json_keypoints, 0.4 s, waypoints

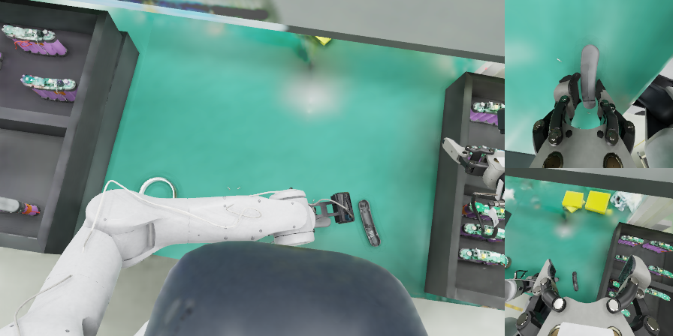R 458 -345 368, 77 22 -59, 25 -97 -4, 121. L 290 -100 42, 9 -23 -97, -95 -32 -1, 25. Camera 183 18 1068, 22 3 -98, 16 -99 0
{"right": {"points": [364.9, -371.5, 439.6, 440.6, -277.1, 370.9, 475.0, -413.3, 365.5]}, "left": {"points": [279.3, -71.5, 157.7, 268.5, -107.0, 41.4, 311.2, -92.4, 41.7]}}

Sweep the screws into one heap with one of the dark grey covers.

{"right": {"points": [364.9, -371.6, 439.6, 440.5, -277.1, 370.9, 474.8, -413.4, 365.4]}, "left": {"points": [250.0, -105.3, 180.3, 260.3, -136.8, 64.5, 276.3, -124.8, 64.4]}}
